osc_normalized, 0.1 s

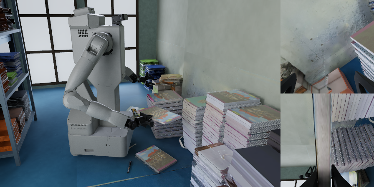R 384 -213 424, 67 74 -7, -4 -6 -100, 17. L 374 442 520, 97 19 -14, 8 -83 -55, 84. Camera 447 -1693 1159, -9 93 -34, 99 10 0

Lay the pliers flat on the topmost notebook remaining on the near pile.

[-0.003, 0.006, -0.174, -0.031, 0.019, -0.005, 1.00, -0.010, 0.078, -0.064, -0.112, 0.069, 0.100, -0.90]
